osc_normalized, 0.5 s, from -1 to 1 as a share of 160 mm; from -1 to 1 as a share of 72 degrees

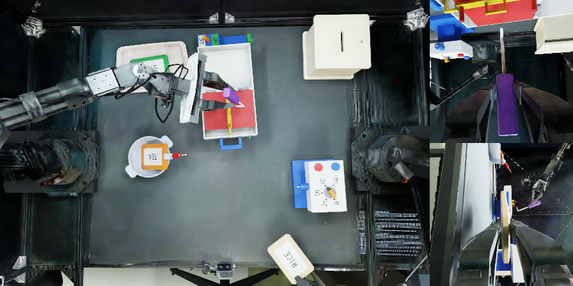R -328 -199 60, 69 72 -2, 1 2 100, 9. L 143 -17 219, -11 -84 -54, 99 -12 -1, 20. Camera -9 5 871, 7 2 -100, -1 -100 -2

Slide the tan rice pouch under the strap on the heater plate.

[0.122, 0.097, 0.227, -0.106, 0.012, 0.085, 1.00, 0.000, 0.000, 0.000, 0.000, 0.000, 0.000, 1.00]
